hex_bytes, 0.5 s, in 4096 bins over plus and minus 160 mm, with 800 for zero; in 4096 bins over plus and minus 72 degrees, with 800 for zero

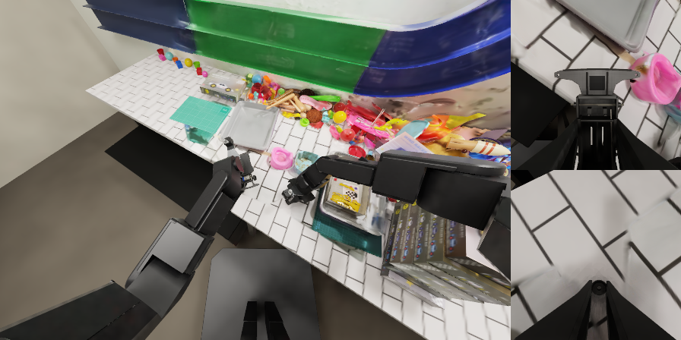R 133 630 218, -44 87 -24, -48 0 87, 15. L -45 542 331, 23 82 53, 92 -36 15, 35. Base. Camera 645, 0 87 50, 100 0 0

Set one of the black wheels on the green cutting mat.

8047FD81580D7F67FBB1F800800800800800800FFF800800800
